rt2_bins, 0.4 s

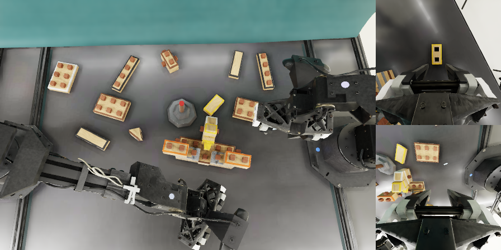R 31 -237 148, 0 -2 -100, -22 -97 2, 51. L -169 -77 33, -24 -41 -88, -87 49 1, 51. Camera -120 -7 704, 29 -2 -96, -3 -100 1

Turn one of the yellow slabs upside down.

0 128 128 128 128 128 128 41 126 124 119 128 128 128 43
